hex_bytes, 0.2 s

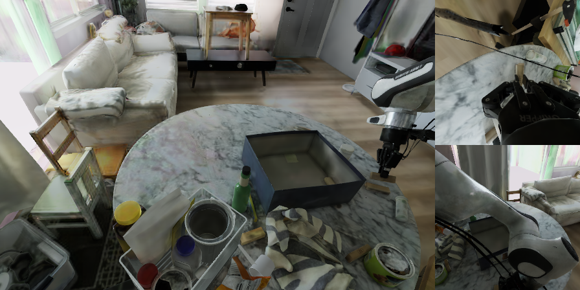R 627 534 536, -12 86 -50, -32 -51 -80, 18. Camera 585, 3 63 78, 100 -5 0

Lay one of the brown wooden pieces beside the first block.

80D7D38537FC80A7F1FF8
